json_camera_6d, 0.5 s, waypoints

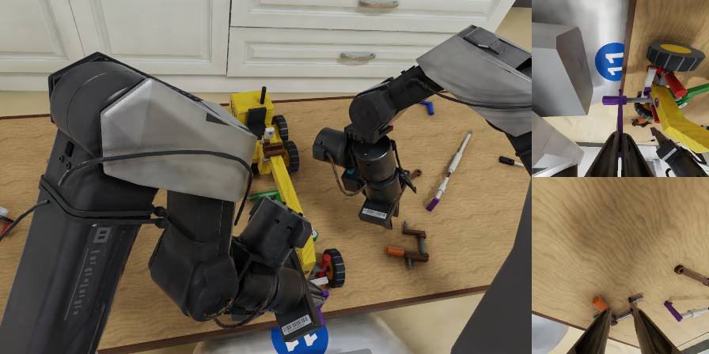R 226 74 771, 35 62 70, 49 -76 42, 26. L 72 167 598, 59 30 75, -27 -80 53, 6. Camera 992, 12 -57 -81
{"right": {"position": [0.226, 0.074, 0.771], "rotation": [-0.795, -0.197, 0.573, 0.492, -0.762, 0.421], "gripper": 0.026}, "left": {"position": [0.072, 0.167, 0.598], "rotation": [-0.760, 0.518, 0.392, -0.273, -0.802, 0.531], "gripper": 0.006}}

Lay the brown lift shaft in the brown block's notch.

{"right": {"position": [0.248, 0.077, 0.778], "rotation": [-0.879, 0.103, 0.465, 0.194, -0.814, 0.548], "gripper": 0.026}, "left": {"position": [0.072, 0.166, 0.598], "rotation": [-0.759, 0.519, 0.393, -0.273, -0.802, 0.531], "gripper": 0.000}}
